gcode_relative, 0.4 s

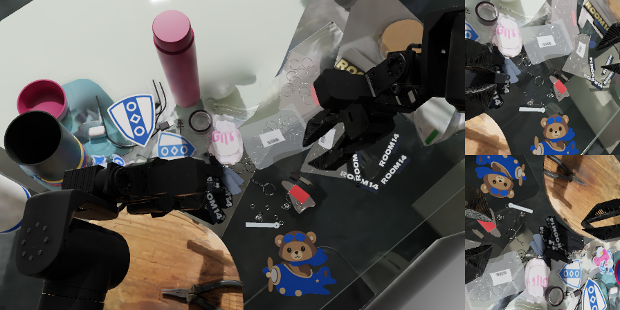R 294 -227 151, 13 50 -86, 89 -44 -12, 32. L 367 -39 130, -16 -50 -85, -84 52 -15, 13. Camera 183 33 976, 22 -17 -96, -61 -79 0

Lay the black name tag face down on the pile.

T1 G91 G1 X-11.5 Y-29.9 Z-25.4 A-14.4 B4.4 C-5.2 S33.2
T2 G91 G1 X6.5 Y5.2 Z-37.2 A14.4 B-5.4 C-6.0 S0.0
